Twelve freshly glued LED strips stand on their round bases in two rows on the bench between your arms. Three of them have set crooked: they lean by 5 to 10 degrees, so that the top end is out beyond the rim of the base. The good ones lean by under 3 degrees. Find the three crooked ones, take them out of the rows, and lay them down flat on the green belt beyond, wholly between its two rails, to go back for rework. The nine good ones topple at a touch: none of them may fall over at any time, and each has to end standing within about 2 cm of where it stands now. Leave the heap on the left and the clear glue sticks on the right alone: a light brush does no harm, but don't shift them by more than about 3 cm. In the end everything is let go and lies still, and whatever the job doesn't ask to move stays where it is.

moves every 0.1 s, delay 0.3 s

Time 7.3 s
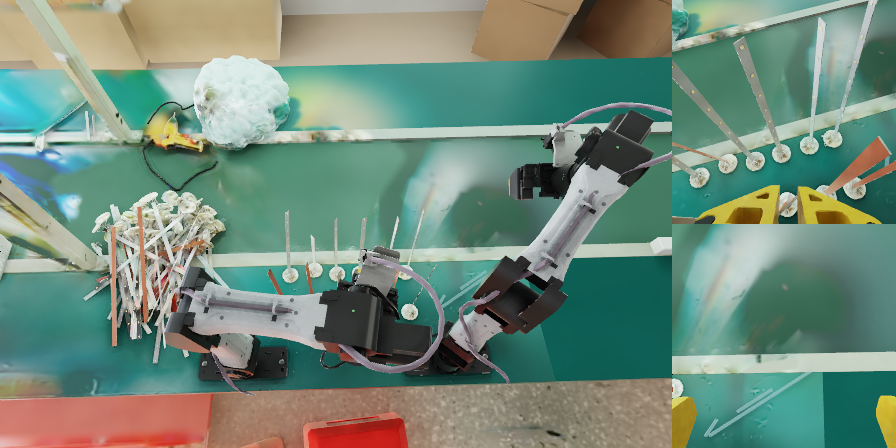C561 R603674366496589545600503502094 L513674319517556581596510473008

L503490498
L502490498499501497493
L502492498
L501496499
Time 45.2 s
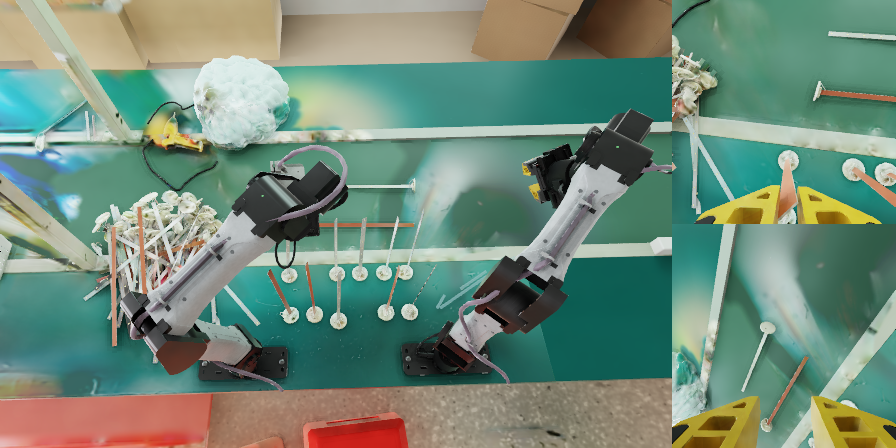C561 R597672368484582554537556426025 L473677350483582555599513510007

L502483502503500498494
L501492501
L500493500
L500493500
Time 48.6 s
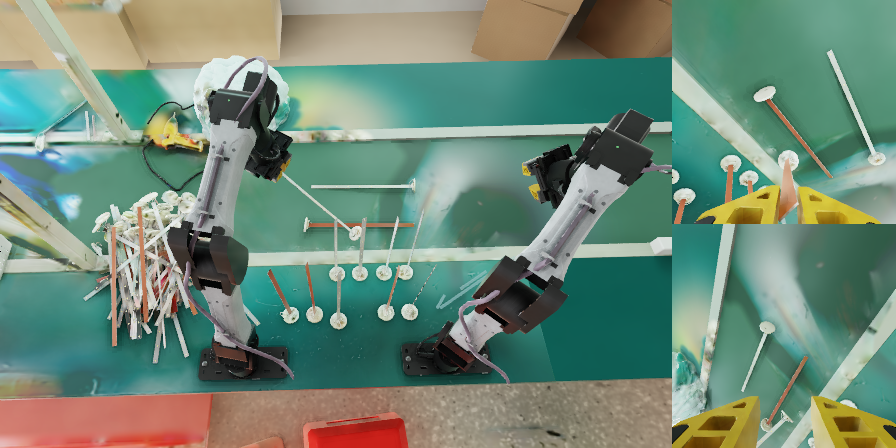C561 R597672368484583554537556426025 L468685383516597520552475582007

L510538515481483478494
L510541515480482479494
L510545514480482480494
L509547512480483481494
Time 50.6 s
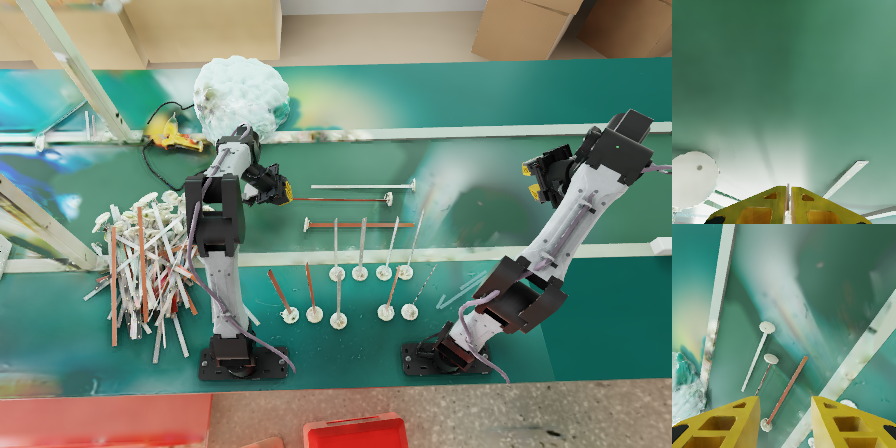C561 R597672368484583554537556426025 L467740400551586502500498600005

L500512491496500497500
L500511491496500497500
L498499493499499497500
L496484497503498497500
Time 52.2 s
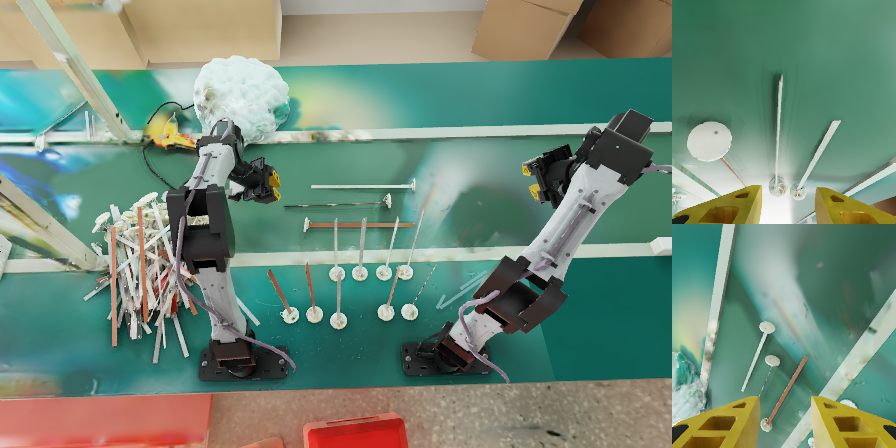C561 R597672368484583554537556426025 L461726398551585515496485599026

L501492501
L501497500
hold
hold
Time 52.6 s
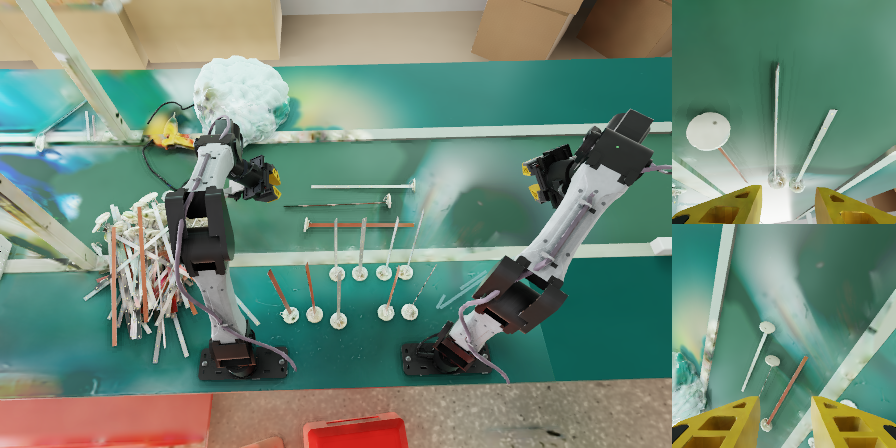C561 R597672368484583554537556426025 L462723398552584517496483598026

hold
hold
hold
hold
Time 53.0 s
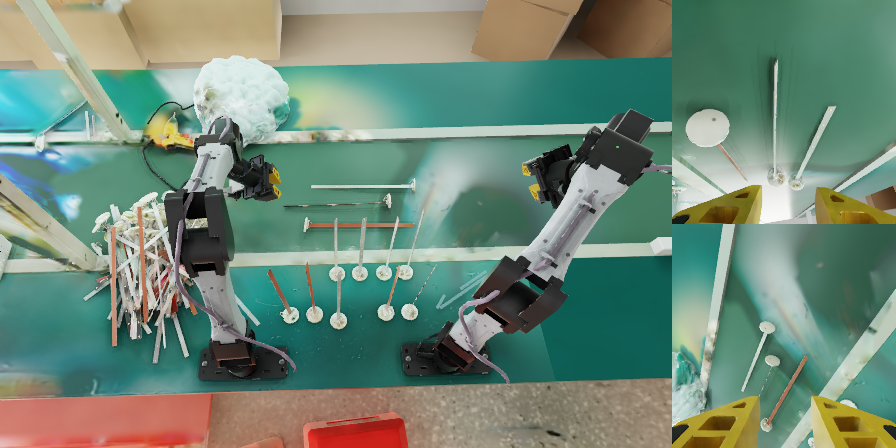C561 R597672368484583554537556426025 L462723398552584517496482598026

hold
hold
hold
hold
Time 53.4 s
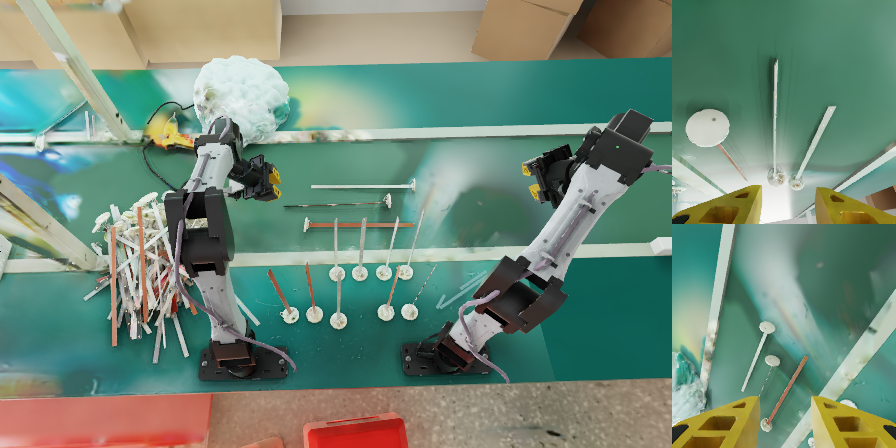C561 R597672368484583554537556426025 L462723398552584517496482598026

hold
hold
hold
hold
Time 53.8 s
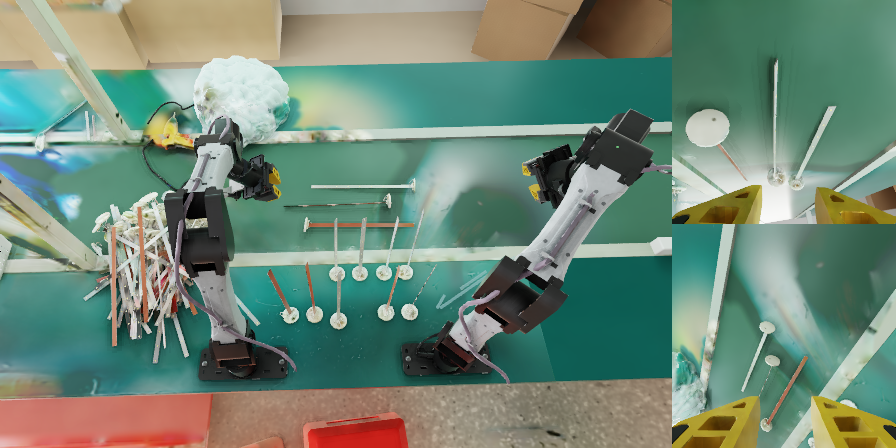C561 R597672368484583554537556426025 L462723398552584517496482598026

done
